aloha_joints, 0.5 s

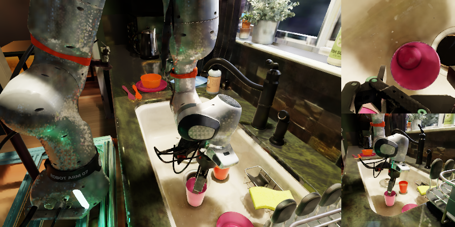R joints -4 25 2 -150 3 165 25, 362 -3 -125, -18 4 -98, 51 86 -6, 88. Camera 163 -428 454, 19 83 -52, 97 -23 0
[-0.065, 0.436, 0.043, -2.614, 0.061, 2.881, 0.434, 0.99]

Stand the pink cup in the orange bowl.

[-0.052, 0.500, 0.035, -2.594, 0.054, 2.924, 0.439, 0.99]
